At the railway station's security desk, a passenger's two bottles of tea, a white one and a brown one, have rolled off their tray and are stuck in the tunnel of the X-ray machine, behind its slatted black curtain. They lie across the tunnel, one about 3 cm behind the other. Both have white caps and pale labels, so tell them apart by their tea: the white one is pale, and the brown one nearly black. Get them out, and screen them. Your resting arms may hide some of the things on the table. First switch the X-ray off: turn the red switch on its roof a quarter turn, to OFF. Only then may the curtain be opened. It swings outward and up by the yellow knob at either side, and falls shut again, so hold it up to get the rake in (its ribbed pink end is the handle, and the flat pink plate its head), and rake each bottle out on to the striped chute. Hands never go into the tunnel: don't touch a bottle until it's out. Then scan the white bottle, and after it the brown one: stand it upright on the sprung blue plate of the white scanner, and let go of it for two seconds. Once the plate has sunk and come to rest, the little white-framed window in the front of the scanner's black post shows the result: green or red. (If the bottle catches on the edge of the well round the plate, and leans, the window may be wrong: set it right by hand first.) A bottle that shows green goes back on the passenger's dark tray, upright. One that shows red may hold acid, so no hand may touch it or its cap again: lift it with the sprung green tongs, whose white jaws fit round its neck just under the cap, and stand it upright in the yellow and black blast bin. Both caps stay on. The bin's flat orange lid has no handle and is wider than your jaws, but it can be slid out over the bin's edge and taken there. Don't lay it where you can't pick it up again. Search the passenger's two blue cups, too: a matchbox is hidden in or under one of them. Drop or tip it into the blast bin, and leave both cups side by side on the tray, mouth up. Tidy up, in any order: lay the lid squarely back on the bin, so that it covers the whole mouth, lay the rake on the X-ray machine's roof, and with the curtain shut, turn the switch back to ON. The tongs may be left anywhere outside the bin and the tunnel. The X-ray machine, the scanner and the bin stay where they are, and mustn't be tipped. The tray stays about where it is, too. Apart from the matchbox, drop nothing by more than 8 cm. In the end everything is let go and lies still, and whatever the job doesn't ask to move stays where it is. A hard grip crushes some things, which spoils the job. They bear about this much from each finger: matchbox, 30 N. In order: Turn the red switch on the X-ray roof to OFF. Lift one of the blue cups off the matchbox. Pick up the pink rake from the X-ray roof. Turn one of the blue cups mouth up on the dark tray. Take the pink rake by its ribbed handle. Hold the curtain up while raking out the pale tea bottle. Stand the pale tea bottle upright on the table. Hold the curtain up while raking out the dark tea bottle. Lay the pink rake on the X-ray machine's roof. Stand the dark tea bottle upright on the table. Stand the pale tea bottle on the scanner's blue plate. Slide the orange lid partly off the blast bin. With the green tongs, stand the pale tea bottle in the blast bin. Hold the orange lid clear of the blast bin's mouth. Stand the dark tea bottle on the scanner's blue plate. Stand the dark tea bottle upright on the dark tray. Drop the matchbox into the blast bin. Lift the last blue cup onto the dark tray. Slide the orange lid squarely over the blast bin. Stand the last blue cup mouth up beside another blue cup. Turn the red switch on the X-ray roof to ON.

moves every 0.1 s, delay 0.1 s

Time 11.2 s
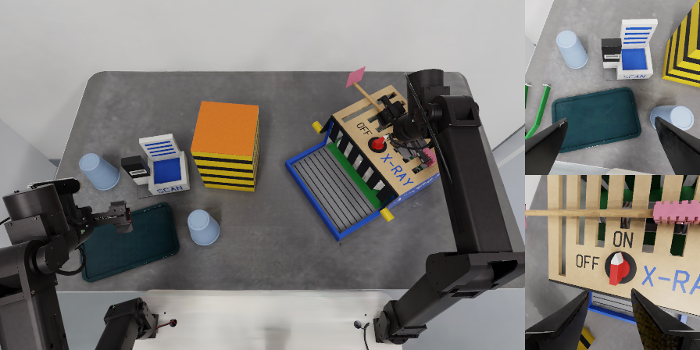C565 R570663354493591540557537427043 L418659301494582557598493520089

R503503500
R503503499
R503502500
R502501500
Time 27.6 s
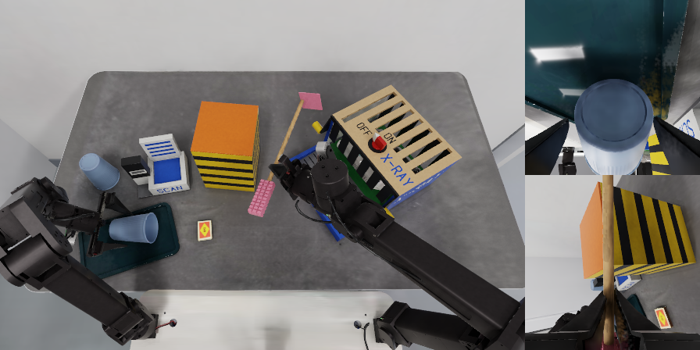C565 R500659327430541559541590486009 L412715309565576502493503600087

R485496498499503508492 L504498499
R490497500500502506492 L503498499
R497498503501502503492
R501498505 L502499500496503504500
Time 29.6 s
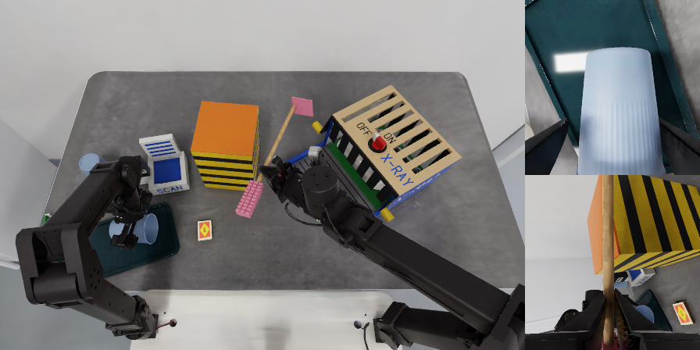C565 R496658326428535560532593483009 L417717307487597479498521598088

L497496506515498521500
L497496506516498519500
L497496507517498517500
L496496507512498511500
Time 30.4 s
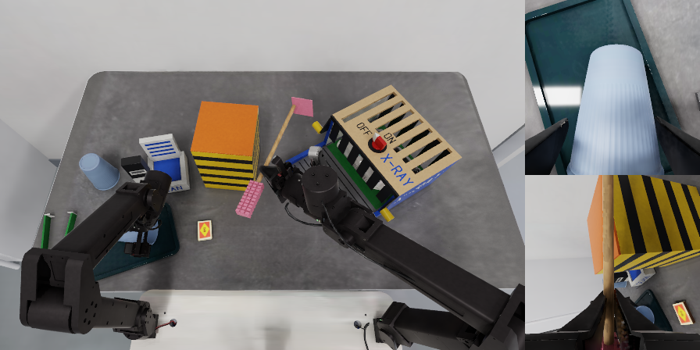C565 R496658326428535560532593483009 L417717308458591500494498600088

L496497504502500502500
L497498502
L499498502
L499499502
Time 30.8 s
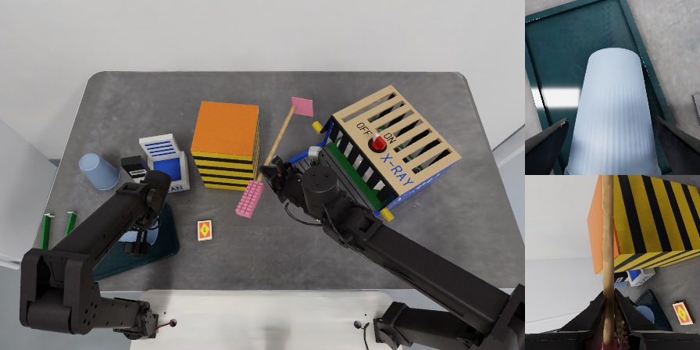C565 R496658326428535560532593483009 L416717309456590501494496600088

hold
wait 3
L498499500
L497499500500501500500
L498499500500502500480
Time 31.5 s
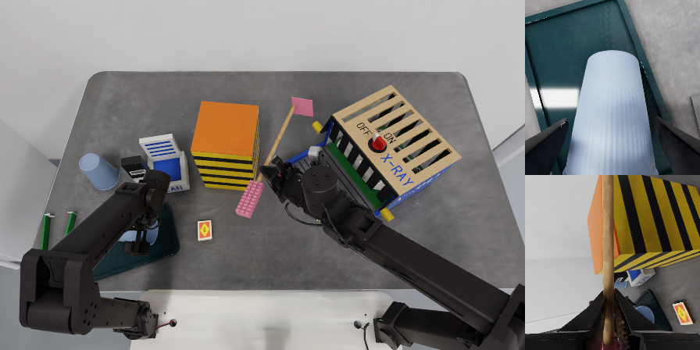C565 R496658326428535560532593483009 L416716309456590501494495600088

L499500500500502500480
L500501499500501500489
L500501499500500500495
L500501499500500500495
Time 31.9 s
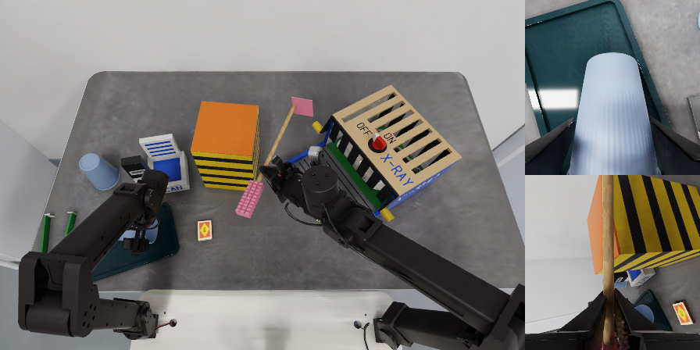C565 R496658326428535560532593483009 L415716309456590502495495600074

L500501499500500500495
L500498498496498496505
L500496498493496491500
L501493497490495485500
L502492495489494482500
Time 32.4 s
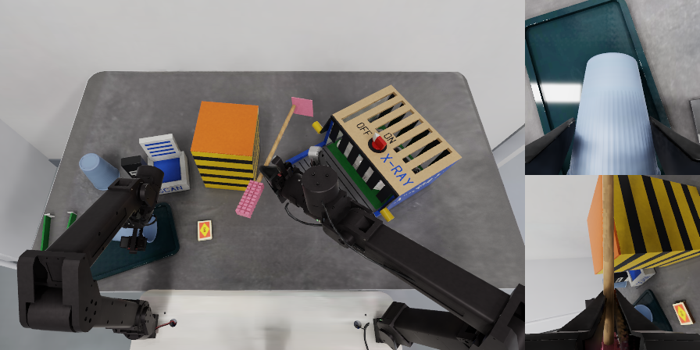C565 R496658326428535560532593483009 L415715309462592497491500600074

L503492494490494480500
L503492494491494479500
L504492495493494479500
L504491495495493479500
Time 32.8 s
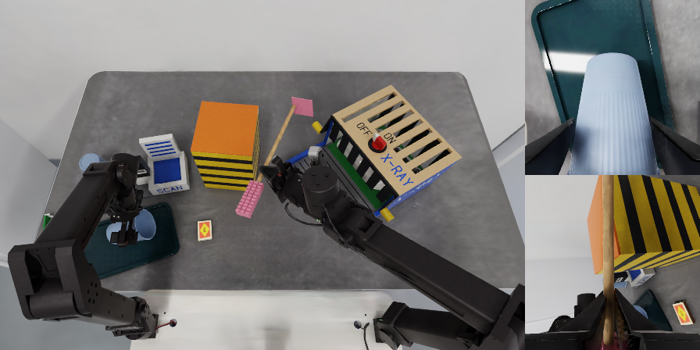C565 R496658326428535560532593483009 L415711309482597486484511598074

L505491495498492479500
L505491496501492479500
L505491497504491479500
L504491498505491480500
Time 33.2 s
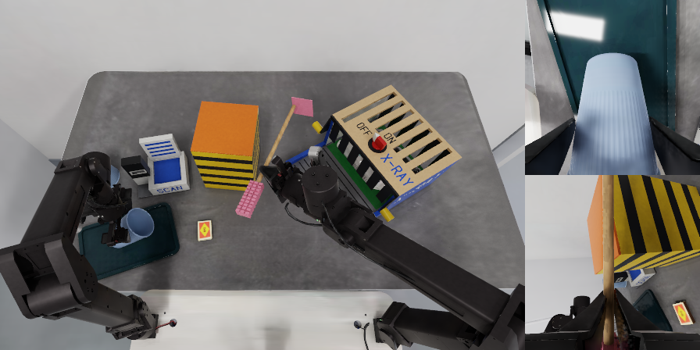C565 R496658326428535560532593483009 L415707307511598484476518595074

L504490499506491480500
L504490499507491481500
L503490499508490481500
L503491498509490481500
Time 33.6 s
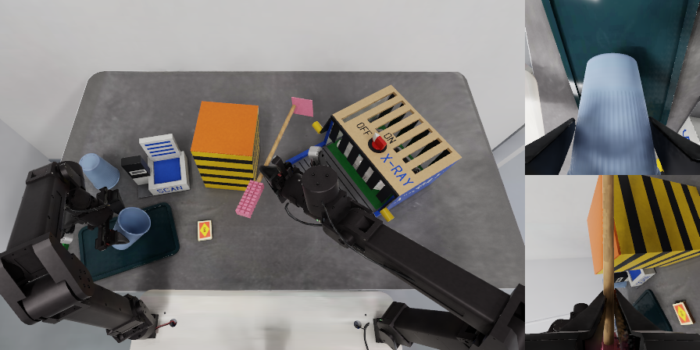C565 R496658326428535560532593483009 L415704307534594494467518593074

L503492498509490482500
L503492498510490482500
L502492499511490483500
L501492499511489483500
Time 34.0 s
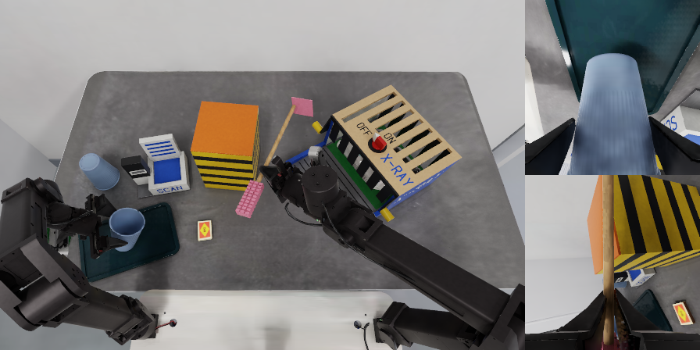C565 R496658326428535560532593483009 L414702306552585510458515589074

L501493499512489483500
L500494499512488483500
L500495499512488486500
L499495499513488488500
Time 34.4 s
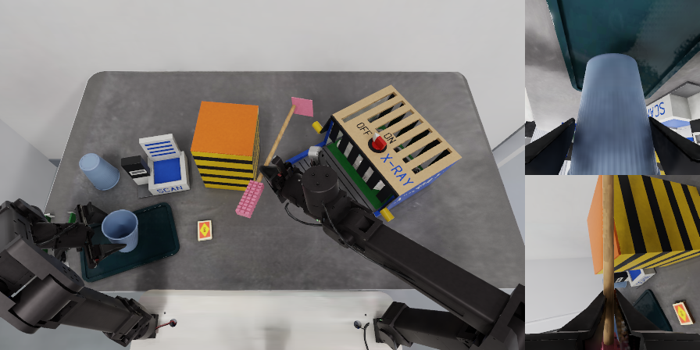C565 R496658326428535560532593483009 L412700305563572529447512584074

L499496501511491491500
L497496502512491492500
L497496501513489493500
L498496501510491494500
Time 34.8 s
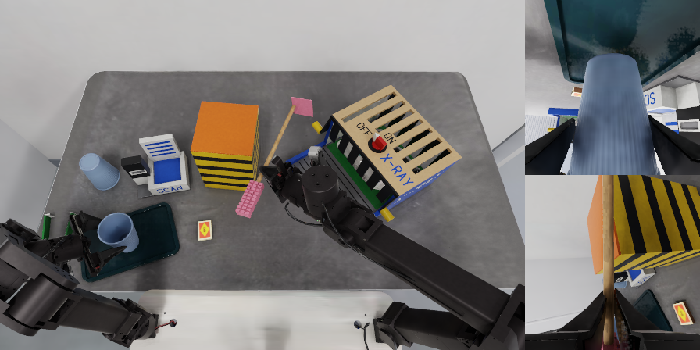C565 R496658326428535560532593483009 L411700303565561545438508578074

L500495504506495497500
L500494505504498498500
L501495504502499498500
L501495504502499498500
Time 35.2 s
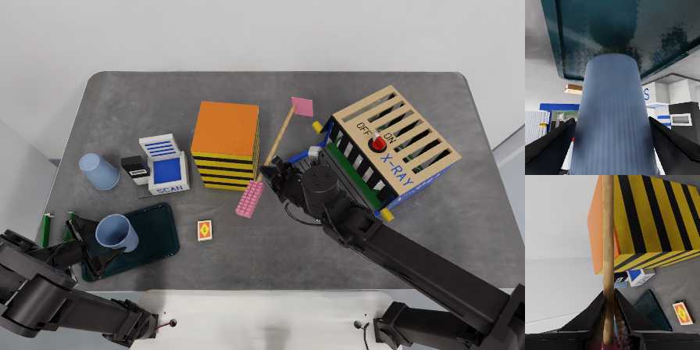C565 R496658326428535560532593483009 L410700303564558551435505576074

L501495504502498498500
L501496503502498498500
L501497502
L501498501
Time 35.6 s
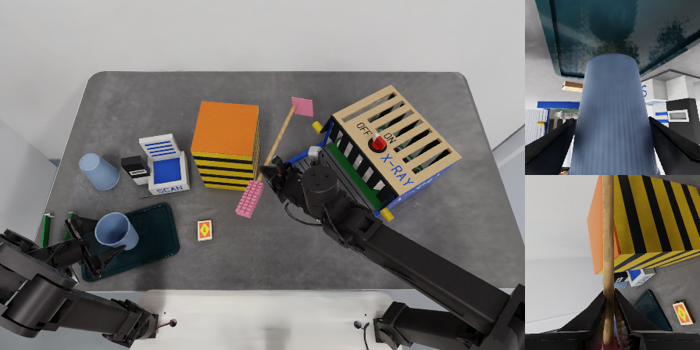C565 R496658326428535560532593483009 L410699304564556553434505575074

hold
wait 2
L500507500
L500513500
L498516500
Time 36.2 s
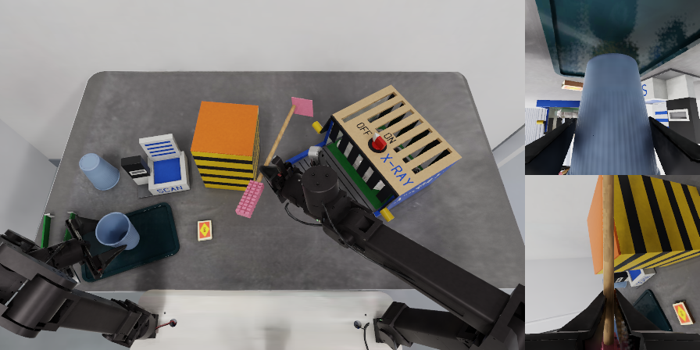C565 R496658326428535560532593483009 L411700304564555553434505575074

L498516501
L498513501
L498511500
L499507500
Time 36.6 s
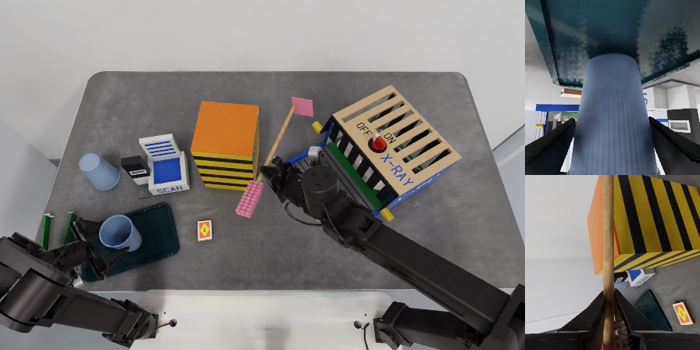C565 R496658326428535560532593483009 L410704304564556553434505575074

L499504500
L499504500499501500515
L499504499499501501515
L499503499499501501510
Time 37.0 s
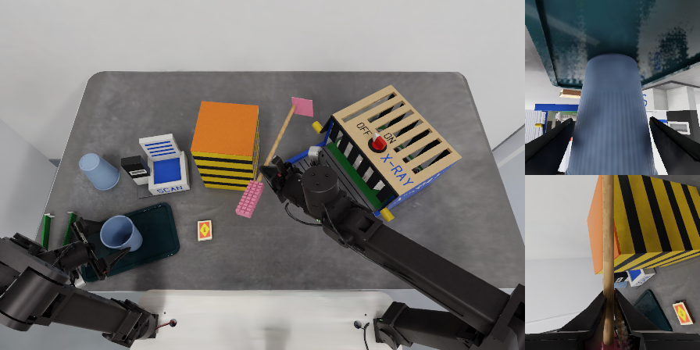C565 R496658326428535560532593483009 L410705304564555554433505574082

L499503499
L499502499
hold
L496494496
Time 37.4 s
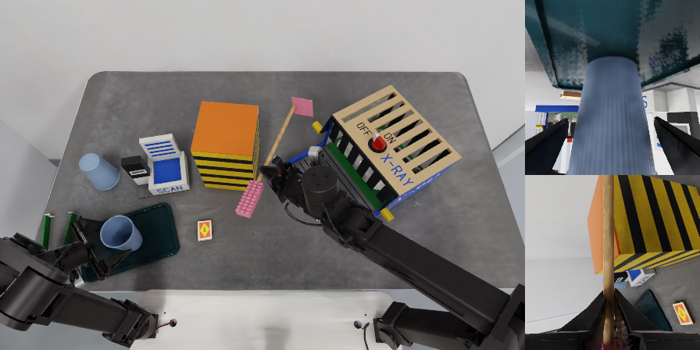C565 R496658326428535560532593483009 L410705304564555553434505575088

L492487493
L488475488
L486467484500501501500
L497468486501505505500
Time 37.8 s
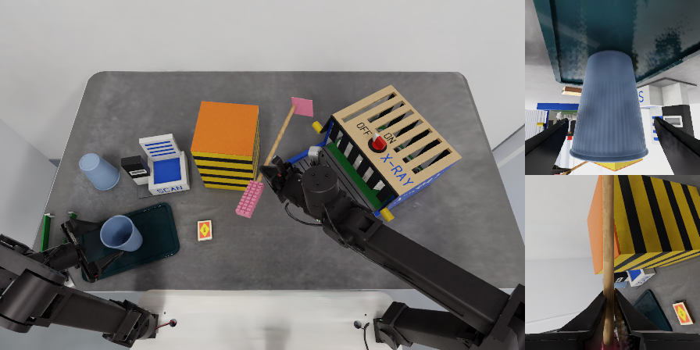C565 R496658326428535560532593483009 L407702302564556553433505574088

L510473490501508508500
L521479495502510512500
L526483498503511515500
L529486499505511516500
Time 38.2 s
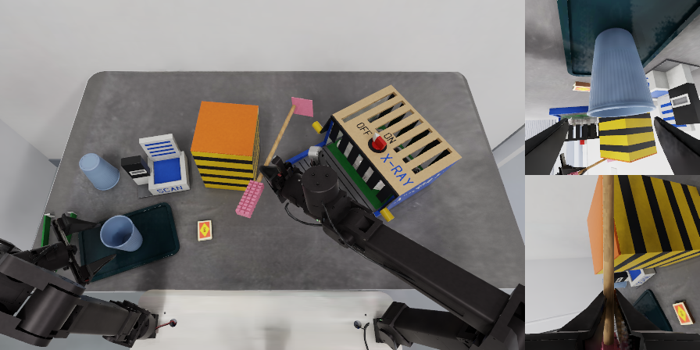C565 R496658326428535560532593483009 L410691298560563549441495581088

L528487499506511516500
L527487500508510515500
L527487500510510515500
L527487501512510514500
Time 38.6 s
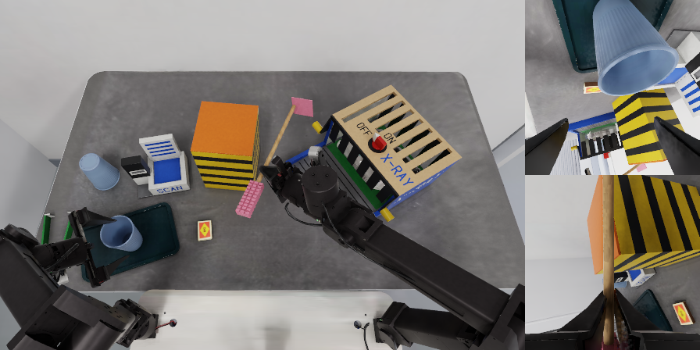C565 R496658326428535560532593483009 L421686298554571546456477587088

L526487502514509513500
L526486504517509509500
L527485504518509506500
L528484504519509504500
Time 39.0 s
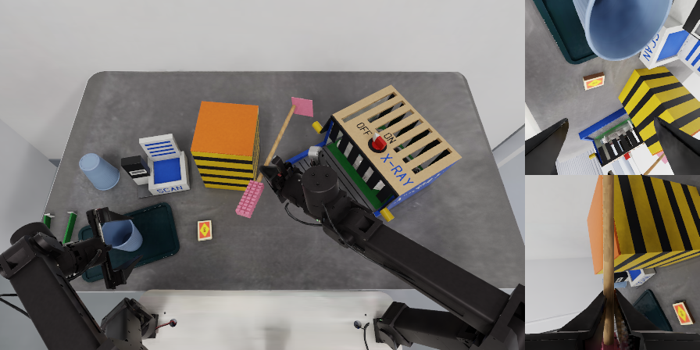C565 R496658326428535560532593483009 L432681297549570551472457586088

L528484505520509503500
L528484506520509502500
L528483506521508501500
L528482507521508500500
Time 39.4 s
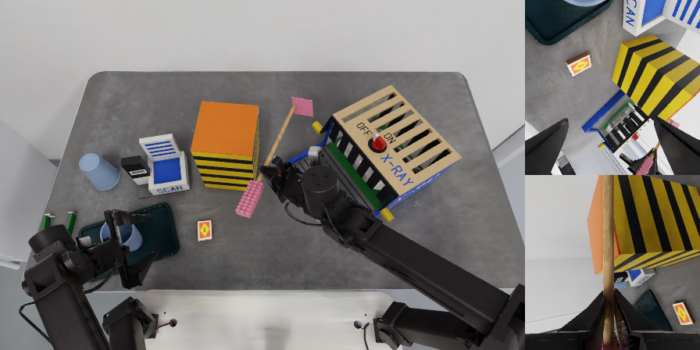C565 R496658326428535560532593483009 L443677297554559560484437576088

L528482507520508499500
L527482508520509498492
L527481508521508497492
L527481509521508497489
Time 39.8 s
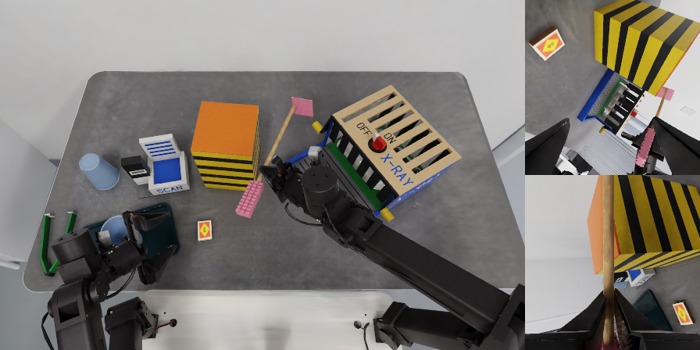C565 R496658326428535560532593483009 L455672298563544564492422562083

L527480510521507496493
L527479510521507494491
L527478510521508493494
L528477509521509491491
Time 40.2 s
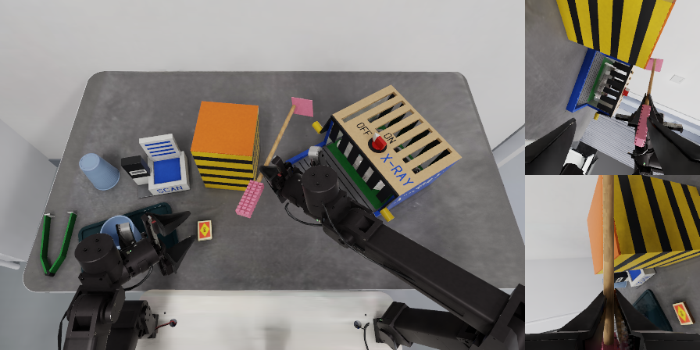C565 R496658326428535560532593483009 L466669299573526563493411545071

L527477508519508490493
L517479506515505492500
L513480505513504492494
L514483504512505492494
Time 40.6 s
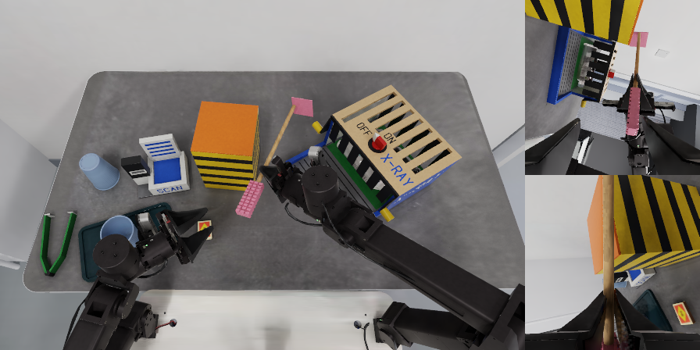C565 R496658326428535560532593483009 L475665301581510557488406532062

L514484502511506493500
L511483502511504494500
L507485500509503495500
L506487500508503496500
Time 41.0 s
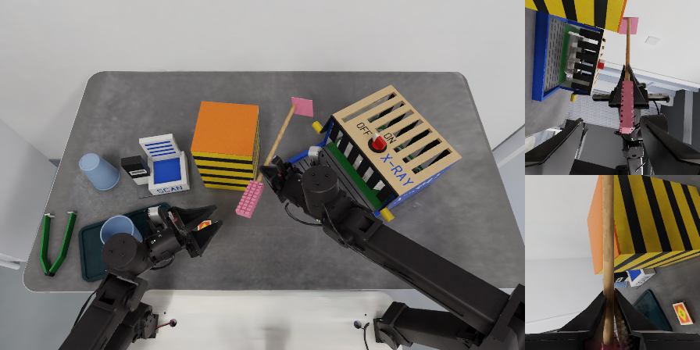C565 R496658326428535560532593483009 L480663302585501553484405527058

L506488500507503496500
L508488499507503495500
L508488499508503495500
L506488500508503496500
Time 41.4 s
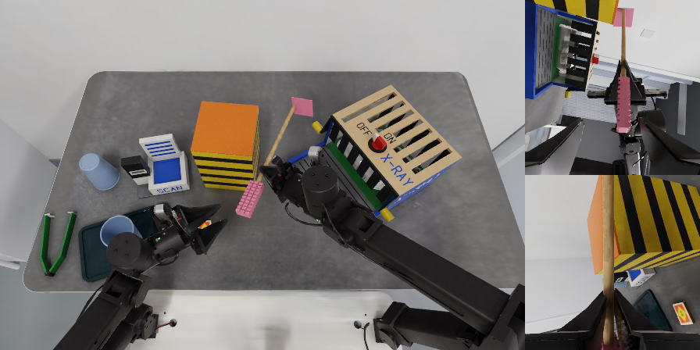C565 R496658326428535560532593483009 L483662302587495549481405524058

L503488500506501497500
L501490498505501498500
L500491498504501498500
L499492499504500498500
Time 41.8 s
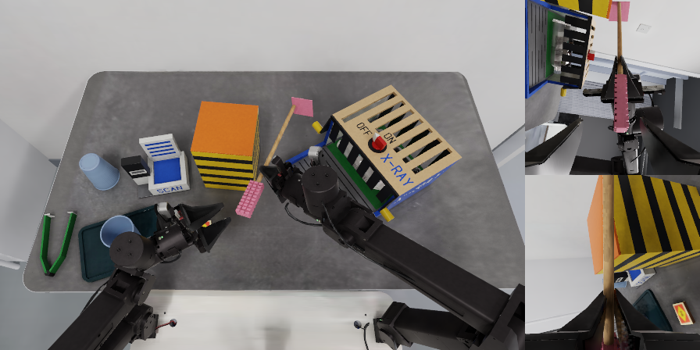C565 R496658326428535560532593483009 L484660303588492548479405522058

L500493499504500499500
L500493499504500499500
L499494499504500500500
L499496499503500500500
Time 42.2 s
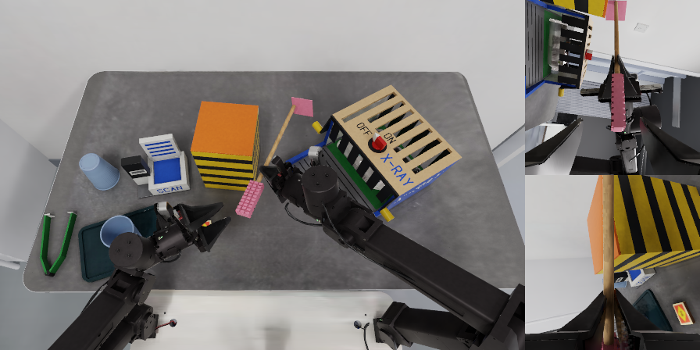C565 R496658326428535560532593483009 L484660302587490548478405521058

L500498499
hold
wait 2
L508497503
L516496507500501500500
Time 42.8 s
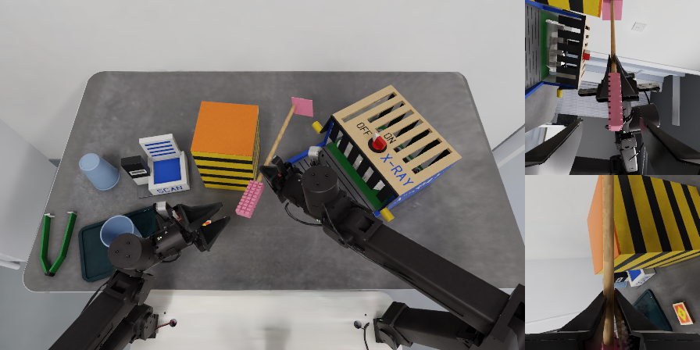C565 R496658326428535560532593483009 L484659302588489547478404518058

L520495511
L518496511
L515496509500499500500
L512497508
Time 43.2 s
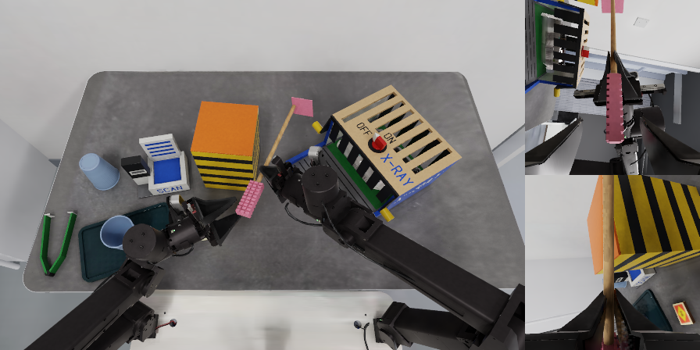C565 R496658326428535560532593483009 L491657305588490546479404519058

L510498506
L508499505
L507499505
L507500505
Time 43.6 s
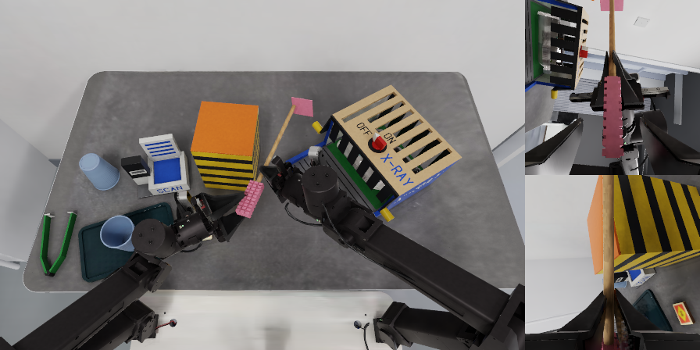C565 R496658326428535560532593483009 L495656307588490546479404519058

L507500505
L507500505
L504500503
L501500502499500500460
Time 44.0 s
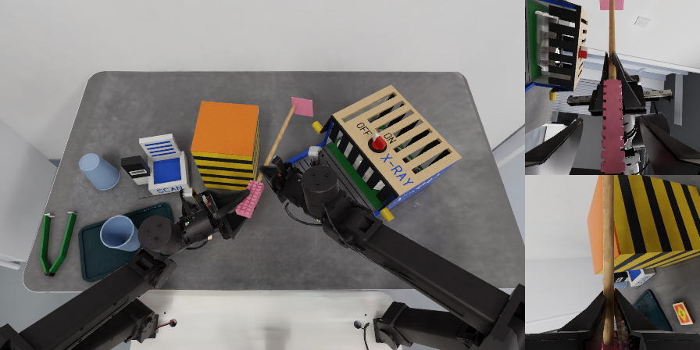C565 R496658326428535560532593483009 L498656308588490546479404519058

L500501501499500500460
L500501501499500500460
L500502501499500500475
L500501501499500500483
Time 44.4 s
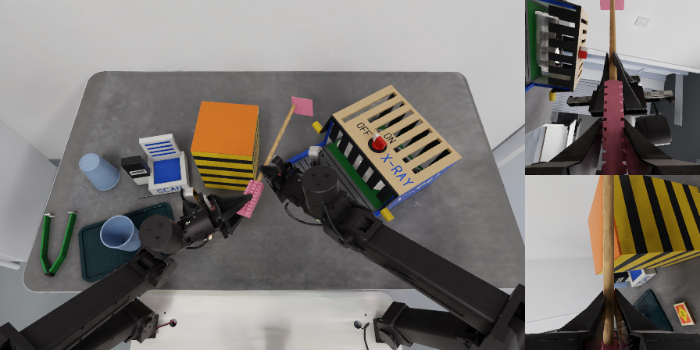C565 R496657327428535561531594484009 L498656309588490546479404519018

L500501501499500500483
L500501500500500500483
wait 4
R500501500500500499526
R500500500500500499526
R499500500500500500520
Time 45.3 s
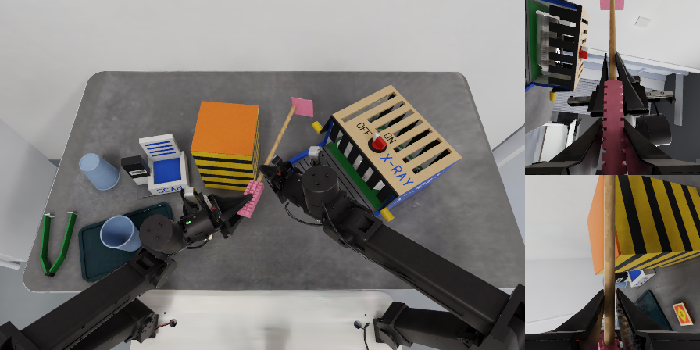C565 R496658327429535561532593484022 L498657309588490546479404520018

L500497500
L500497500
L500497500
L500497500
R506498495501500497500 L500498500
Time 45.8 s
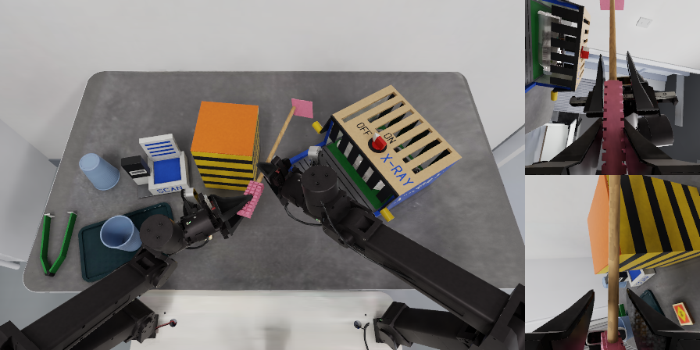C565 R496657326428535560532593484033 L498657309588491546479404520018

R511496491502499495500
R522495484505498489500
R530497480506498485500
R524499485505498487500
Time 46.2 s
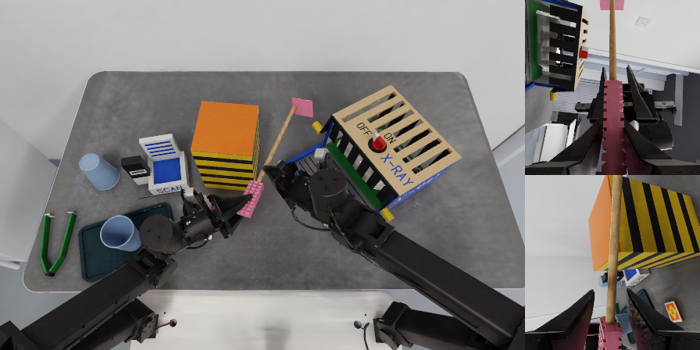C565 R501655322430538561539591488033 L498657309588490546479404520018

R526505488504497487500
R532511488504497485500
R532509488505497486500
R532510488505496485500
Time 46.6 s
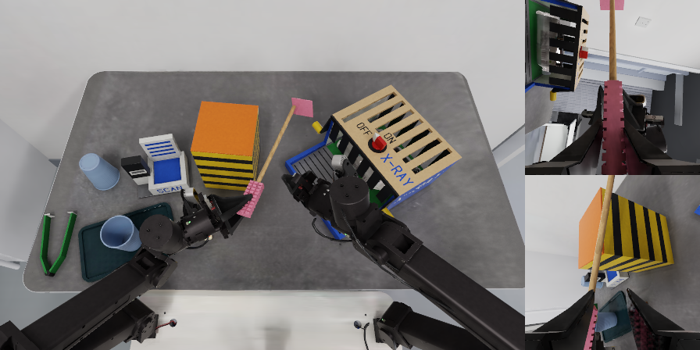C565 R511656318436544562553585495033 L498657309588490546479404520018

R534511488505495484500
R532510489504495485500
R532511488504494486500
R534511487504493485500
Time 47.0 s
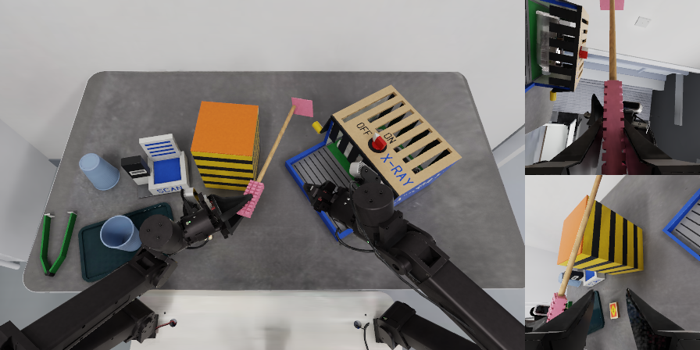C565 R523660314441551563567574502033 L498657309588490546479404519018

R532510487504493486500
R531510487503492486500
R533511486503491485500
R530510487503492487500
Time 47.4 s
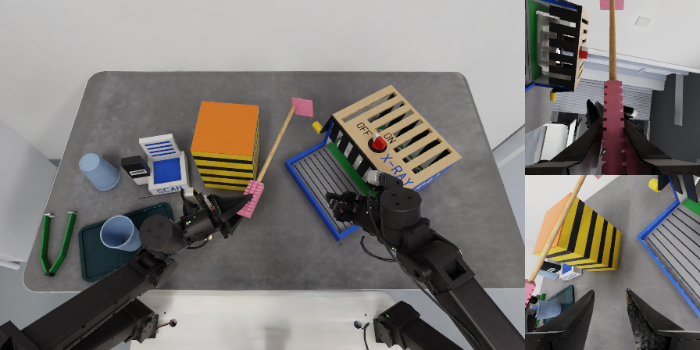C565 R537663311447558562578561510033 L498657309588490546479404519018

R530510486504491487500
R532511486505490487500
R529510487505490488500
R527511488506488488500
